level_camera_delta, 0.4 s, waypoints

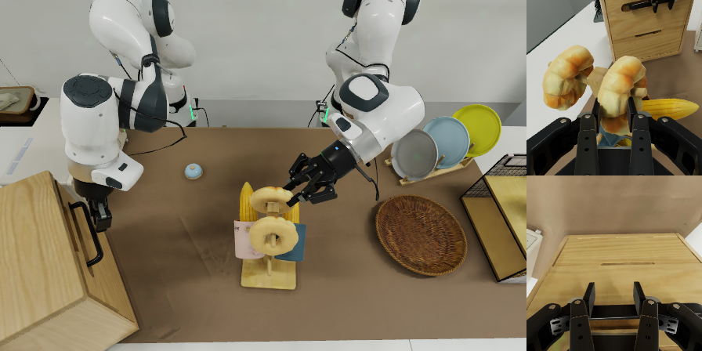R -370 636 325, -28 94 -20, 53 -2 -85, 48. L 71 573 357, -78 45 -43, -40 15 90, 32. Camera 892, 2 81 59, 100 -2 0

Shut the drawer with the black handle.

R495499491499500498501 L500500500500500500468
